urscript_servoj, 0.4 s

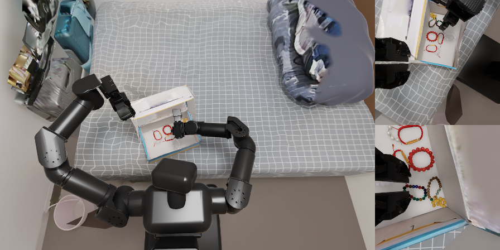R joints -84 -23 104 -98 -144 10 -68, 449 9 102, 31 3 -95, 9 -100 0, 18. L joints -146 48 -137 -92 35 -31 -90, 423 259 425, -10 -4 -99, -49 87 2, 4. Camera 7 -39 1360, 36 -1 -93, -2 -100 0
servoj([-1.4640, -0.4074, 1.8177, -1.7118, -2.5151, 0.1688, -1.1893]) # right
rq_move(198) # right
servoj([-2.5540, 0.8380, -2.3850, -1.5978, 0.6124, -0.5497, -1.5790]) # left
rq_move(242) # left

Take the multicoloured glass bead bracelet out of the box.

servoj([-1.4196, -0.3489, 1.8515, -1.5766, -2.4723, 0.1940, -1.1097]) # right
rq_move(201) # right
rq_move(255) # left
